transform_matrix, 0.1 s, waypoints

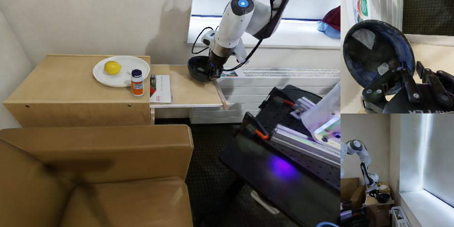R 460 -16 61, 25 -21 -94, -73 60 -33, 22. Camera 102 619 503, 48 -51 -71, -68 -73 6
matrix: -0.636 -0.729 0.252 0.460 -0.772 0.600 -0.212 -0.016 0.003 -0.329 -0.944 0.061; gripper: 0.022

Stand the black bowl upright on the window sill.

matrix: -0.636 -0.733 0.244 0.460 -0.772 0.603 -0.201 -0.015 0.000 -0.316 -0.949 0.056; gripper: 0.000
